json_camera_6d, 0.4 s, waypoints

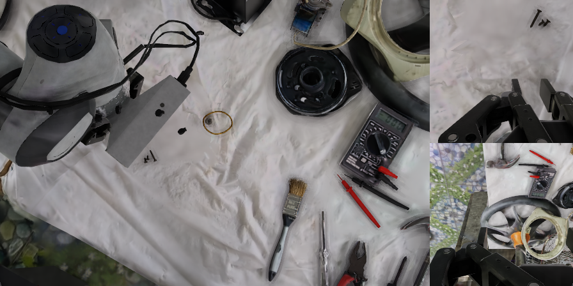R 299 146 481, 20 -21 96, -89 -44 9, 88. L -158 -38 871, -1 21 98, -62 77 -17, 29. Camera 886, 0 -20 -98
{"right": {"position": [0.299, 0.146, 0.481], "rotation": [-0.403, 0.873, 0.275, -0.893, -0.441, 0.092], "gripper": 0.088}, "left": {"position": [-0.158, -0.038, 0.871], "rotation": [0.786, 0.605, -0.126, -0.618, 0.768, -0.169], "gripper": 0.029}}

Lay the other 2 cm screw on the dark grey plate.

{"right": {"position": [0.299, 0.146, 0.481], "rotation": [-0.403, 0.873, 0.275, -0.893, -0.441, 0.092], "gripper": 0.088}, "left": {"position": [-0.122, 0.002, 0.854], "rotation": [0.792, 0.597, -0.126, -0.610, 0.776, -0.160], "gripper": 0.028}}
